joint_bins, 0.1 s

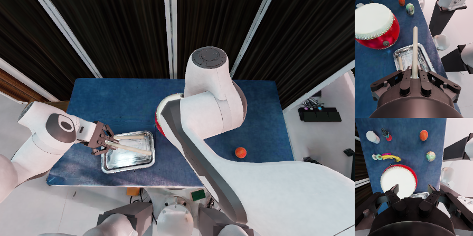R joints 11 -10 14 -131 3 121 66, 438 -39 275, 0 -1 -100, -100 -4 0, 85. L joints -4 -9 25 -154 -30 127 97, 346 290 136, -5 -51 -86, -99 15 -3, 16. Camera 193 5 873, 38 3 -93, 8 -100 0

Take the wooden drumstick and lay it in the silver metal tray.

128 129 129 128 127 129 132 254 129 136 130 129 125 130 140 0
